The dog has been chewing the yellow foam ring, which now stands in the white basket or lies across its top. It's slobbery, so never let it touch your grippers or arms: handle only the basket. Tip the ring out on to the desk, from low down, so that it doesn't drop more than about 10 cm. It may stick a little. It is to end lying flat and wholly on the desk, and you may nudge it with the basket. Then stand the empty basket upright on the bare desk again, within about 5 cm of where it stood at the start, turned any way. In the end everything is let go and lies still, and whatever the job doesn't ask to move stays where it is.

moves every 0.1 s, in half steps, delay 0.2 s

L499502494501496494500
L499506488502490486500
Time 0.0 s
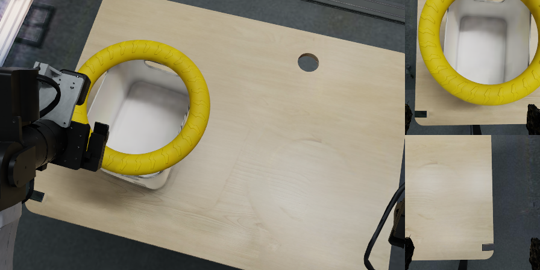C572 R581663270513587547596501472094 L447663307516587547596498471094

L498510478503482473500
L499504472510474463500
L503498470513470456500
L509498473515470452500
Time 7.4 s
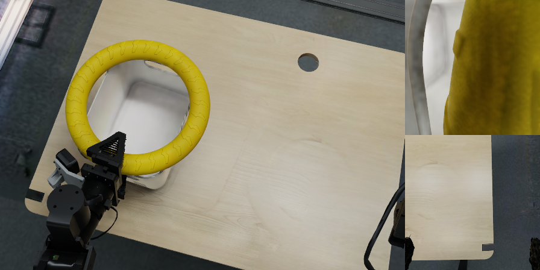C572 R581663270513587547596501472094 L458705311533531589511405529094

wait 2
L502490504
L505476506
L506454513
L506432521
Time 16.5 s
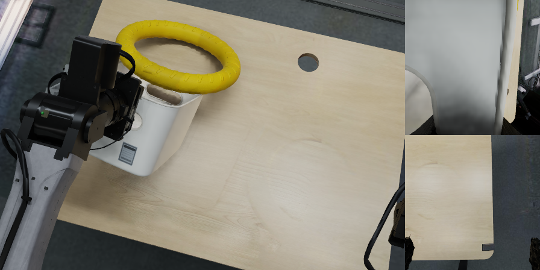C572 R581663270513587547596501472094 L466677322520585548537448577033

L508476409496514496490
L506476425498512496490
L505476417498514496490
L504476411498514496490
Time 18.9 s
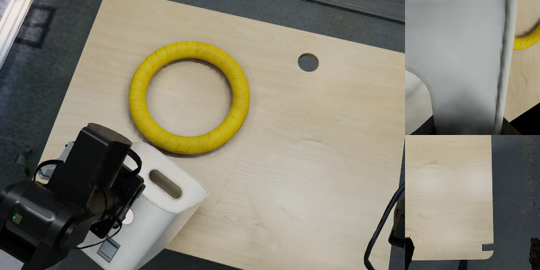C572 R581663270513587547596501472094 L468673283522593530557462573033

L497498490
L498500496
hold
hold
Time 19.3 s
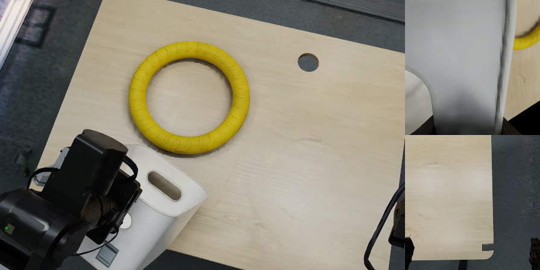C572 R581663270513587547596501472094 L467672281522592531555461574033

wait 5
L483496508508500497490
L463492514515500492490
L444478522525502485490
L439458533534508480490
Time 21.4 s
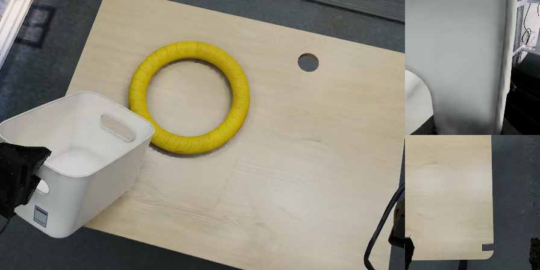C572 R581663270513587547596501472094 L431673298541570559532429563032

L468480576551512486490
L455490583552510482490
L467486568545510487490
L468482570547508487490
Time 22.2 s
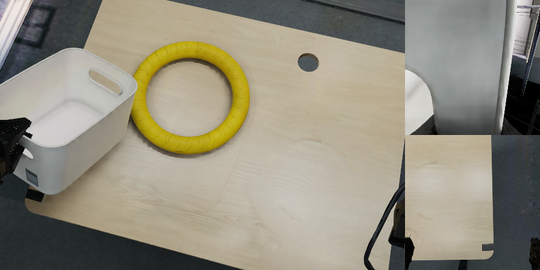C572 R581663270513587547596501472094 L420682315546551573522414545033

L471474568547506487490
L477472565547506489490
L483472564547506491490
L485488566547506491490
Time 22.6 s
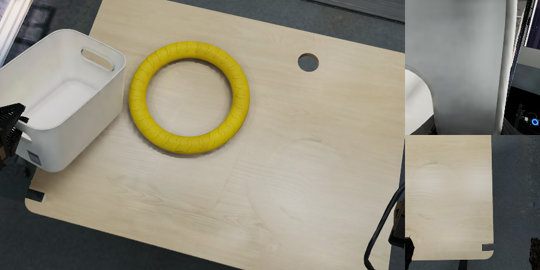C572 R581663270513587547596501472094 L414688324545540580513409538033

L489502566545506491490
L499508563546508495490
L507510562546508497490
L517520559540508500490
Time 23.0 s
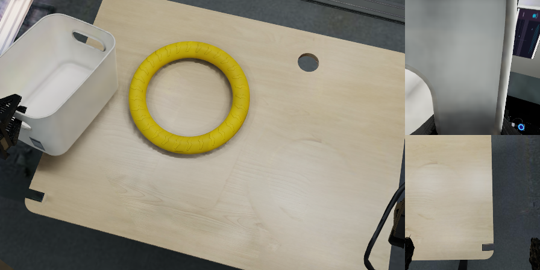C572 R581663270513587547596501472094 L410696333543528586505404529033

L522530554536506500490
L520518538528504501490
L535516528520502502490
L547518523512500501490
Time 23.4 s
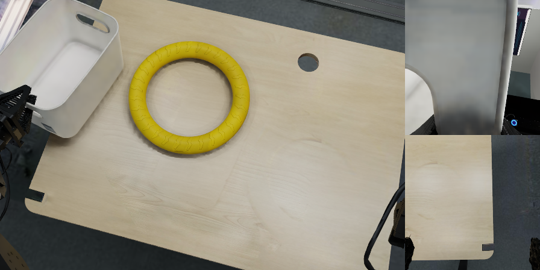C572 R581663270513587547596501472094 L412703341545515588503401515033

L565512507510500503490
L576508492508502501490
L580504473
L586498462
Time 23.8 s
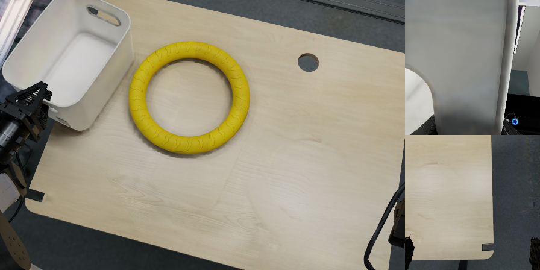C572 R581663270513587547596501472094 L420706343543512589506401511032

L569494468
L571492466502506496490
L586492460502512496490
L584492460502514496490
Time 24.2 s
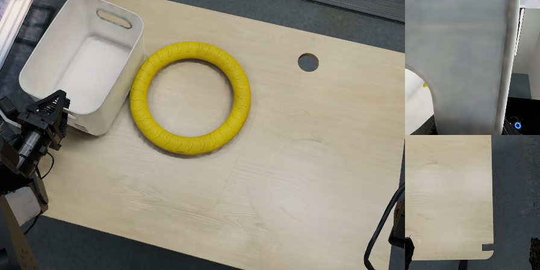C572 R581663270513587547596501472094 L427706339538512592505401511032

L598494457502518496490
L602492455504520496490
L588490460504518496490
L594490455504520496490
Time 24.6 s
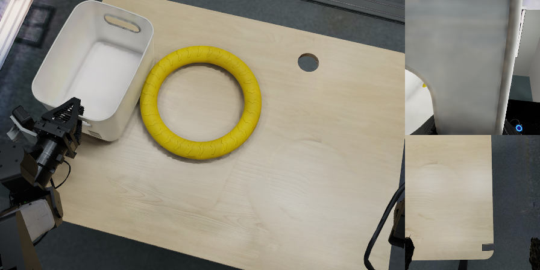C572 R581663270513587547596501472094 L437707334536513592506401512032

L597488453506518495490
L586486458506518497490
L592484456506518497490
L594482457506516497490
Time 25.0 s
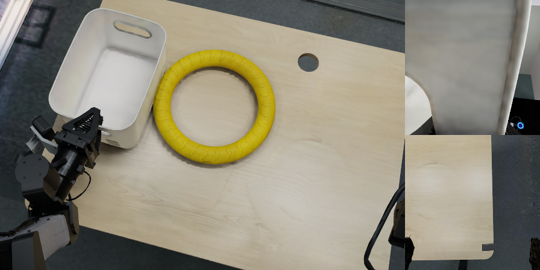C572 R581663270513587547596501472094 L448708328538514592506401513032

L582482461508516495490
L578482461508516495490
L572480464508512495490
L582480459508512495490
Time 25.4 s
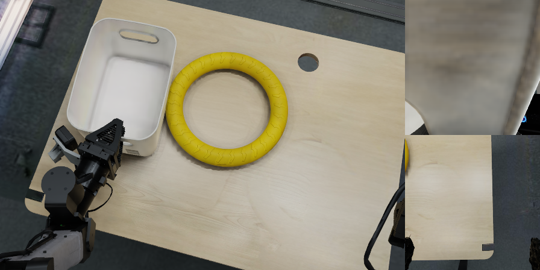C572 R581663270513587547596501472094 L457708324539515591507401514032

L590480456508516495490
L557468466504514496490
L517456476500508498490
L488450483496504500490
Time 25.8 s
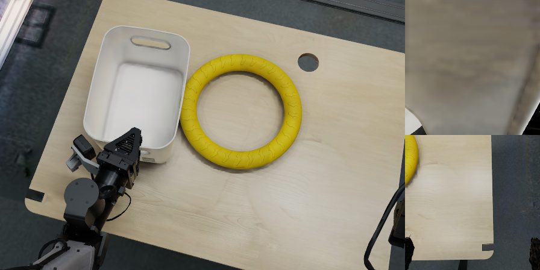C572 R581663270513587547596501472094 L467708318540516590508401514032

L477446491494502503490
L478450500494502503490
L483454506496502504490
L489460505500504504490
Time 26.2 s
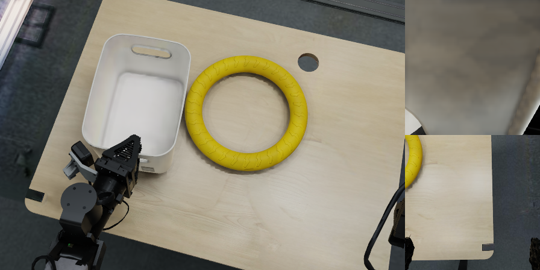C572 R581663270513587547596501472094 L463705315538523589508403522032

L491462505502504504490
L488464503503502506490
L486464504503502506490
L487468506503502508490
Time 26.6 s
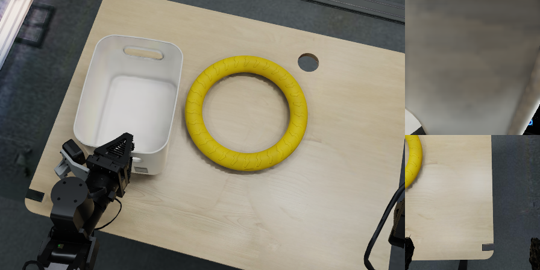C572 R581663270513587547596501472094 L461703314538527589508404526032

L491470507505504508490
L497474506507504507490
L499474506509504507490
L499476506509504505490
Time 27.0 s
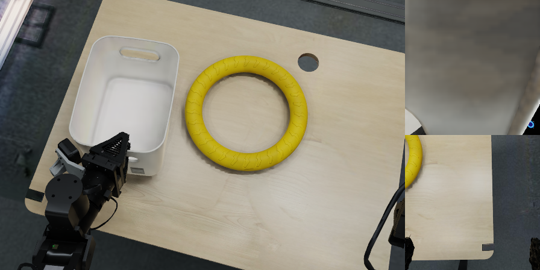C572 R581663270513587547596501472094 L460701314537529588508404528032

L499476506509504505490
L499476506509502505490
L499478506508502503490
L499478506508500501490
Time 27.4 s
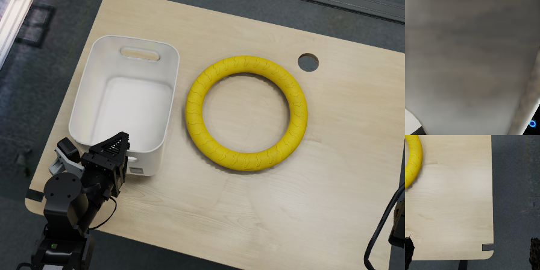C572 R581663270513587547596501472094 L460701314538530588510405528032

L498480504508500501490
L500480504508500499490
L500480504508500499490
L501482506508500499490
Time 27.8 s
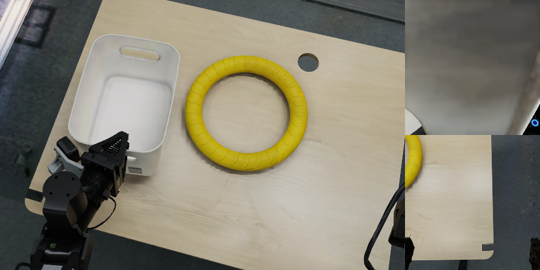C572 R581663270513587547596501472094 L460701314538530588511405528032

L501482506508500499490
L501482506508500499490
L501482506508500499490
L501482506508500499490
L500482504508500499490
L500482504506500499490
L500484504506500499490
L500486504
L500492502
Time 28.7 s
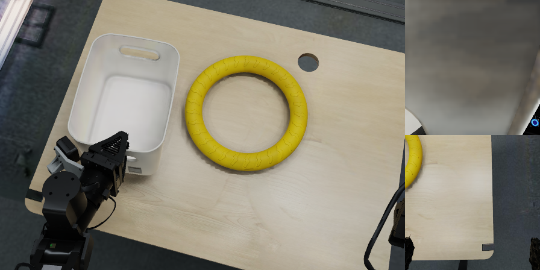C572 R581663270513587547596501472094 L460700315538529588511404527032

hold
hold
hold
hold
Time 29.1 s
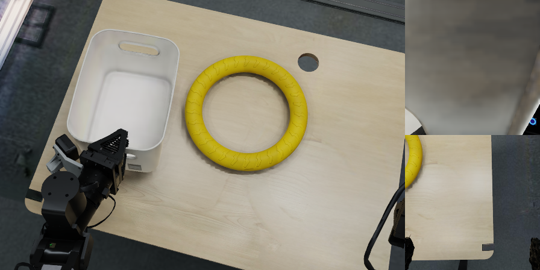C572 R581663270513587547596501472094 L460699315538527589511404525032

hold
L508502495495492494490
L513502492491484489490
L515506492488480485490
L515520490482478484490
L501540488481480488514
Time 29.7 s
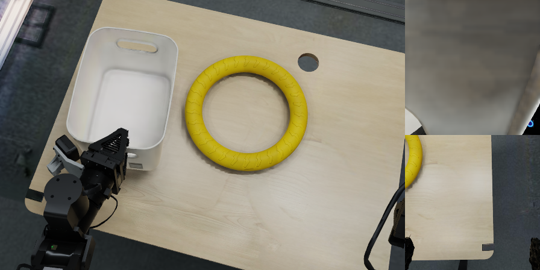C572 R581663270513587547596501472094 L462696314536524590508403523032

L492554483481484492509
L489562477483488496517
L493580471482492498507
L496592468476496499505
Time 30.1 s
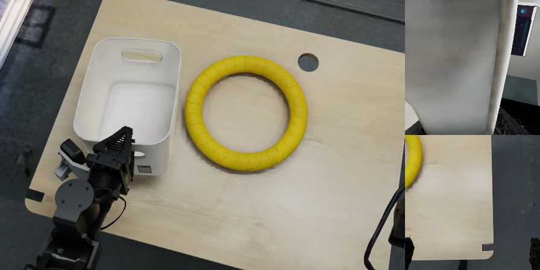C572 R581663270513587547596501472094 L463694314531521593502402521044

L497596470474496501510
L497590472476496501510
L499590472476496501505
L497590474474496501500
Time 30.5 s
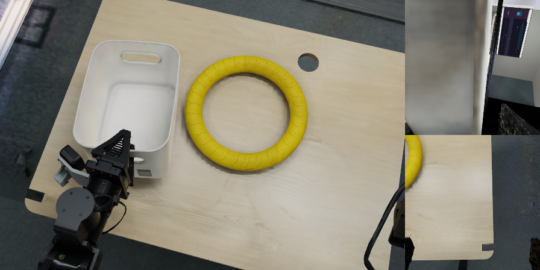C572 R581663270513587547596501472094 L462697312531520593502402521058

L497586476476496501500
L498588478476498501500
L498586478474498501500
L498584480474498501500
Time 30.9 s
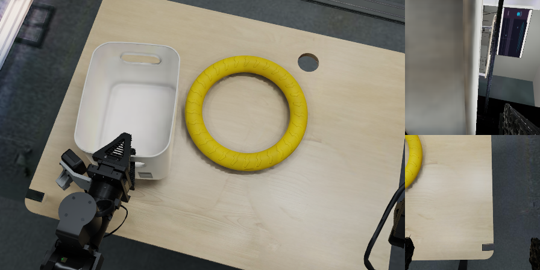C572 R581663270513587547596501472094 L462699311530519593502402520058

L498582480472498501500
L498582480472498501500
L498584480472498501500
L498582480472498501500
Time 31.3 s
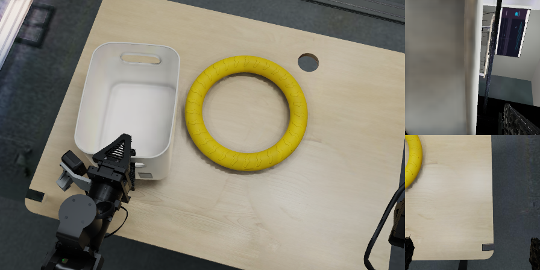C572 R581663270513587547596501472094 L462699311530519593501402519058

L498574482474498501500
L499550488482498500500
L497532492486498502500
L497524494490498501500
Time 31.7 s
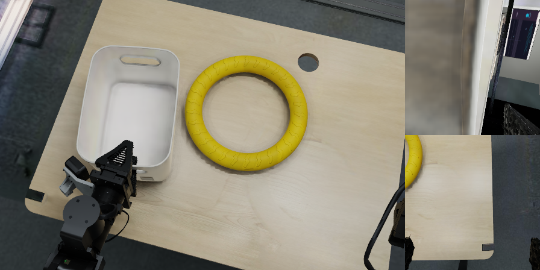C572 R581663270513587547596501472094 L462706309530526592501404527058

L500516496492500501500
L500508496
L500508496
L500506498
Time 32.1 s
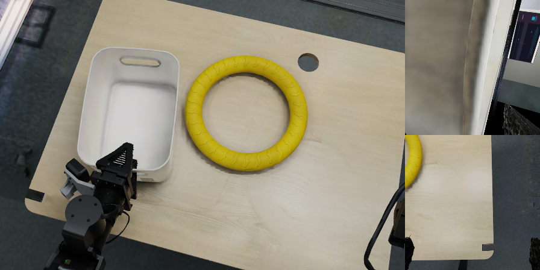C572 R581663270513587547596501472094 L462708309529529591501405530058

hold
hold
hold
L502496500
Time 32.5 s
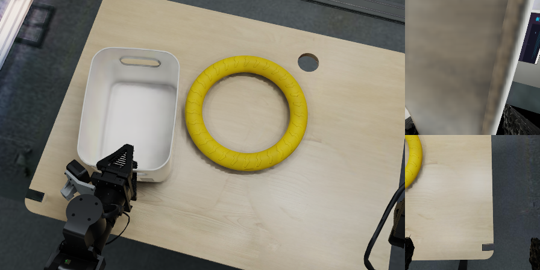C572 R581663270513587547596501472094 L462709308529531591501405532058

L502494500
L502494500
L502494502
L504496502
L504496502
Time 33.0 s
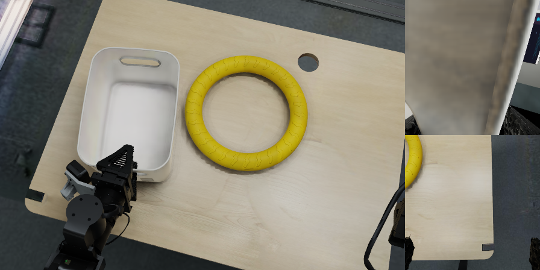C572 R581663270513587547596501472094 L462709308529531591501405532058

L502496502
L500496502
L497494490
L496492480
L490492465
L485502453
L482508444494500503500
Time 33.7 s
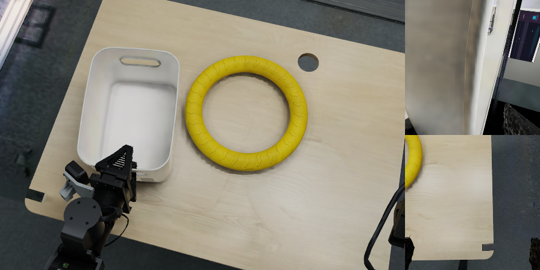C572 R581663270513587547596501472094 L462706307530527591500404529058

L479514442490500503500
L483524456486498504500
L483508456485498506500
L483482452484498504500
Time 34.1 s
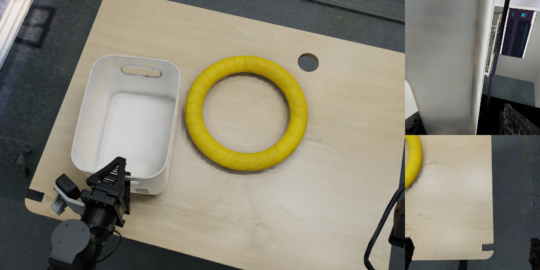C572 R581663270513587547596501472094 L459701299530522593499403524058

L486466463492498503500
L490464479
L493494493
L496504496
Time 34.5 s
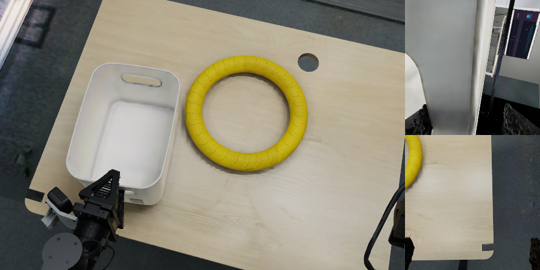C572 R581663270513587547596501472094 L458698293530527592501404528058

L496494500
L494486503
L496484502
L496484502
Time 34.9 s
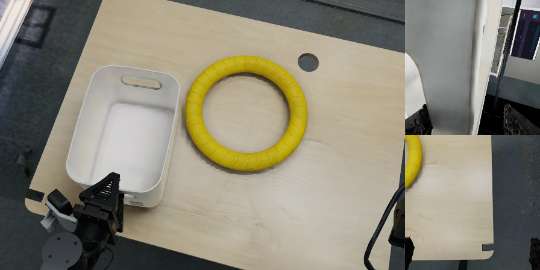C572 R581663270513587547596501472094 L458701292530531590502405532058

L498488502
L498492502
L498494502
L498496502
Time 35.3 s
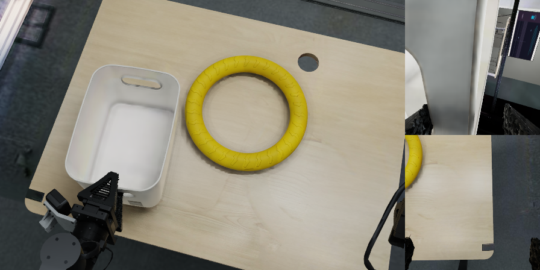C572 R581663270513587547596501472094 L457699292529530591501405531058

L498496502
hold
hold
hold
hold
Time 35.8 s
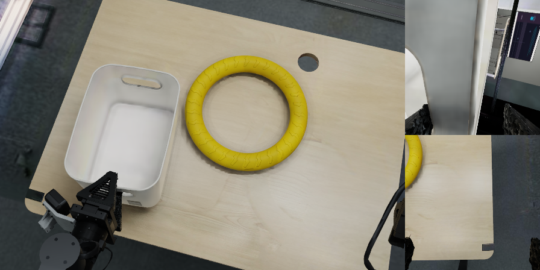C572 R581663270513587547596501472094 L457699293529530591501405531058

L502506504500500500490
L503512508500500500490
L506518513500500500484
L508524515502500500489
L505524511502500500460
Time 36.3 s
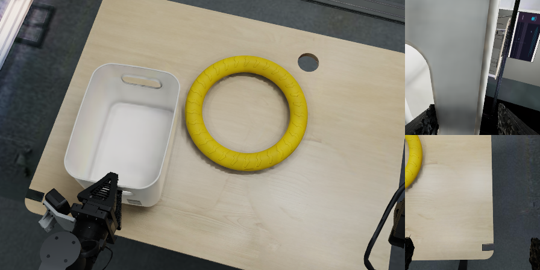C572 R581663270513587547596501472094 L457699293529530591501405531044

L503526508500500500462
L502522504498500500468
L504522502498500500468
L504522502498500500468
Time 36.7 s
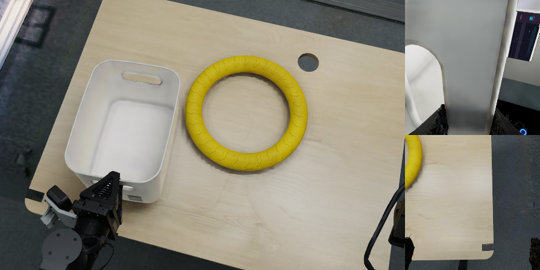C572 R581663270513587547596501472094 L457700295529529591501405530034

L505504511
L508482521498494500490
L513474543498490500490
L516468557498486500490
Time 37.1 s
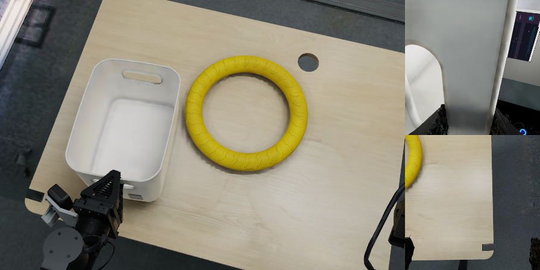C572 R581663270513587547596501472094 L458700296529529591501405530034

L513474567502482498490
L512480569504480498490
L507488560508480497490
L504492552508482495490
